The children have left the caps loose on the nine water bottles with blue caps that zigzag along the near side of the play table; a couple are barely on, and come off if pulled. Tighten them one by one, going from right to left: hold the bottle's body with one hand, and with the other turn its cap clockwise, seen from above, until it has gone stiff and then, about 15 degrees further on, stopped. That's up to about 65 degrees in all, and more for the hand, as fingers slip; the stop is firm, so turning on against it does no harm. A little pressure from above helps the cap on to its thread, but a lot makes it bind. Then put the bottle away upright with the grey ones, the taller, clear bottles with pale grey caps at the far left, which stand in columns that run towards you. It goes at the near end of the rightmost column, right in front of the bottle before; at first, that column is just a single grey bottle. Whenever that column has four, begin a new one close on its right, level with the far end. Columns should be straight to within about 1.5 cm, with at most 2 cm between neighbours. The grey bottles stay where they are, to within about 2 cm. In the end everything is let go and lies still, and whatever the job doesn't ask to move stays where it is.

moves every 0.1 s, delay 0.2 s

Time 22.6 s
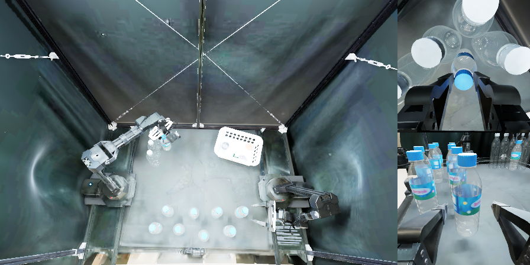C564 R580789275401500515515500599062 L457776378499600501565500576028

R500503499
hold
hold
hold
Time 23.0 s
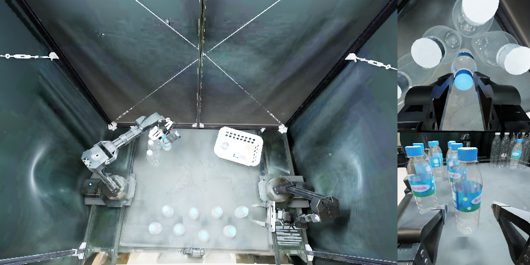C564 R580791274401500515515499599062 L457776378499600501565500576028

hold
hold
hold
hold
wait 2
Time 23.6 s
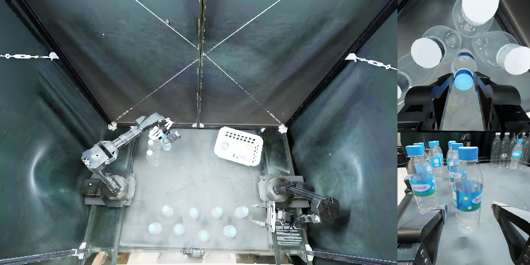C564 R580791274401499515515499599062 L457776378499600501565500576028

R493500501 L501500500500500500520
R485501501 L500500500500500500520
R475501504 L500499500500500500514
R468500508
R469499509 L500493500
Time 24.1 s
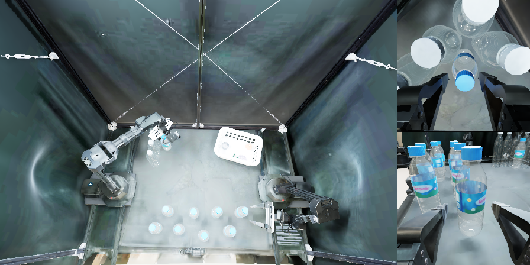C564 R576791273401500514514501599062 L457776378499600501565500576047

R472500509 L501486500
R479500507 L504479499501499500500
R484500506 L507474497
R491500505 L510475493501498499500
